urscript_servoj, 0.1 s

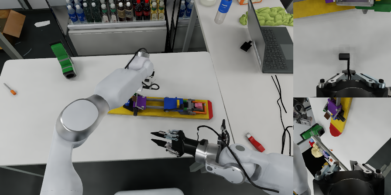R joints 14 20 -72 133 -166 8 8, 374 6 197, 38 83 -41, -66 -7 -74, 27. L joints -21 -88 87 -35 54 -33 21, 778 18 27, 54 -12 -83, 23 97 1, 4. Camera 168 37 896, 47 -1 -88, -3 -100 0
servoj([0.2430, 0.3451, -1.2520, 2.3214, -2.9058, 0.1317, 0.1385]) # right
rq_move(179) # right
servoj([-0.3611, -1.5405, 1.5202, -0.6119, 0.9455, -0.5752, 0.3647]) # left
rq_move(244) # left

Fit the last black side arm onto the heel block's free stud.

servoj([0.2234, 0.4370, -1.2543, 2.2796, -2.8959, 0.1773, 0.1079]) # right
rq_move(174) # right
servoj([-0.4296, -1.5080, 1.4790, -0.6857, 0.8645, -0.6444, 0.4628]) # left
rq_move(255) # left
